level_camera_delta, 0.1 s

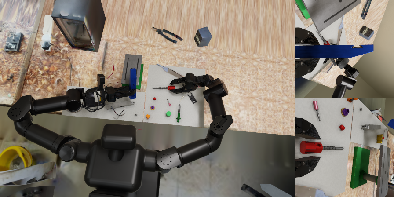R 161 1410 484, -79 61 3, 1 -4 100, 40. L -84 1264 418, 89 33 30, 44 -57 -70, 26. Camera 1445, 0 96 28, 100 0 0

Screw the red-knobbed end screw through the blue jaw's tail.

R497504500500501500499 L500500500500500500474
